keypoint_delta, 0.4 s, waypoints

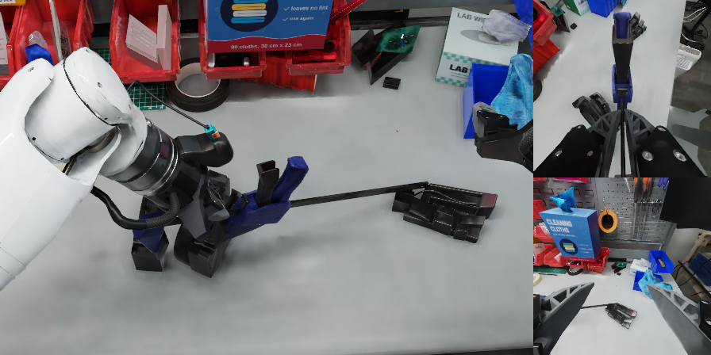R 274 559 515, -9 44 89, 100 0 10, 76. L -60 749 501, 42 88 22, 38 5 -92, 5. Camera 901, 0 80 60, 100 0 0

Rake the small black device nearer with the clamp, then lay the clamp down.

R500500500500500500500500500 L500500490503499496505501488
